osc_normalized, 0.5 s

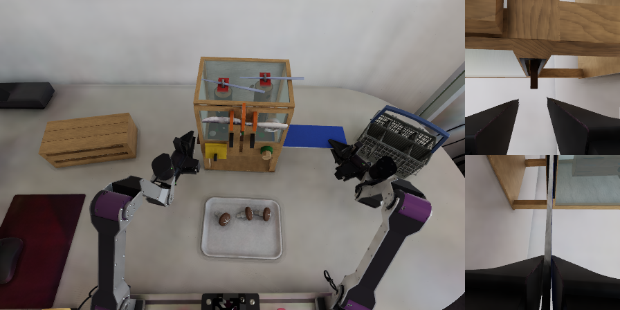R 501 -359 121, 82 57 1, 0 -1 100, 6. L 529 133 121, 93 -35 0, 0 0 -100, 37. Camera 5 1 848, 52 -1 -85, -1 -100 1

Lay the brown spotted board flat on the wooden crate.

[0.002, 0.085, -0.002, 0.000, 0.000, 0.000, 1.00, 0.000, 0.000, 0.010, 0.000, -0.005, -0.002, 0.13]
